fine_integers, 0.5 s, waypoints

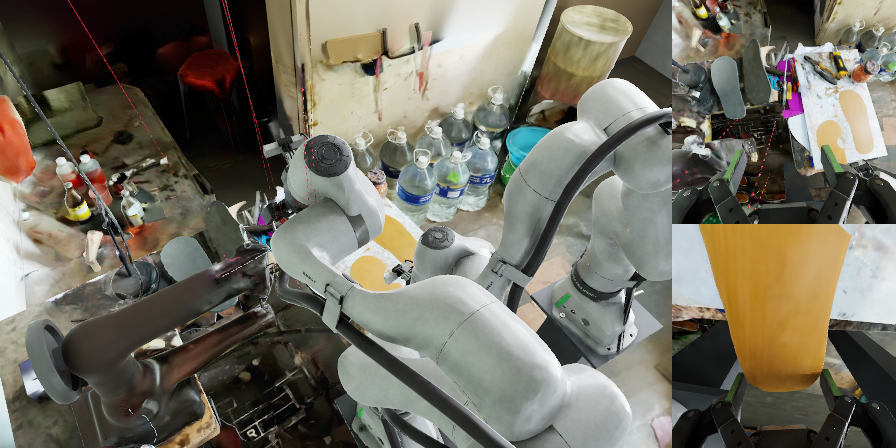R 138 115 16, -10 2 -99, 25 -97 -5, 90. L 347 353 397, 48 -2 -88, -1 -100 2, 90. Camera -266 591 1173, 55 -30 -78, -47 -88 1
13754,11451,1625,-30789,-3886,1526,9011,34691,35286,39675,30181,16,7773,9037

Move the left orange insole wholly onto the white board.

13761,11479,1648,-30798,-3883,1555,7614,34692,35285,39678,30181,16,7774,9037
